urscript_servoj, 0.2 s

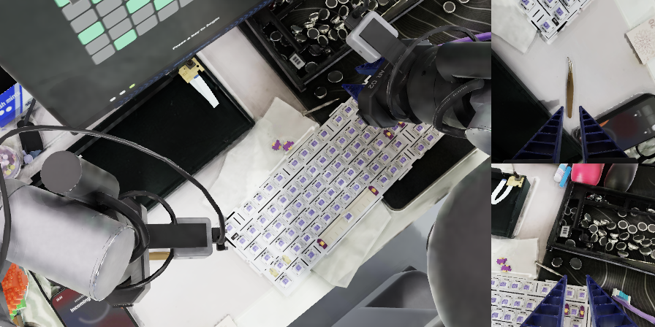R joints 16 -23 14 -134 -12 67 -83, 302 -203 44, 59 15 -79, 24 -97 0, 28. L joints -45 53 -54 -110 65 81 153, 288 157 45, -10 -14 -98, -83 56 1, 23. Camera 165 91 861, 16 -13 -98, -62 -78 0
servoj([0.2736, -0.4056, 0.2434, -2.3326, -0.2073, 1.1713, -1.4451]) # right
rq_move(185) # right
servoj([-0.7822, 0.9304, -0.9399, -1.9194, 1.1334, 1.4154, 2.6730]) # left
rq_move(198) # left

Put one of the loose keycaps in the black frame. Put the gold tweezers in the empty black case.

servoj([0.2700, -0.4030, 0.2465, -2.3241, -0.2042, 1.1673, -1.4451]) # right
rq_move(197) # right
servoj([-0.7838, 0.9286, -0.9405, -1.9175, 1.1316, 1.4138, 2.6724]) # left
rq_move(199) # left
